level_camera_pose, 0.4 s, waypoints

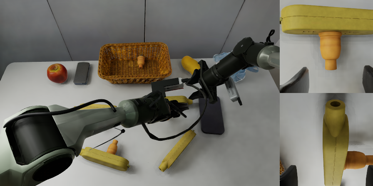R 190 585 395, -50 87 1, 6 4 -100, 56. L 87 601 321, 22 88 41, 96 -26 5, 55. Camera 687, 0 83 55, 100 0 0
R548646349450587501506504400056 L522650330522588541596474505055

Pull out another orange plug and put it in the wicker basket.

R539666347450586499505503400056 L524665338523587543596473505056
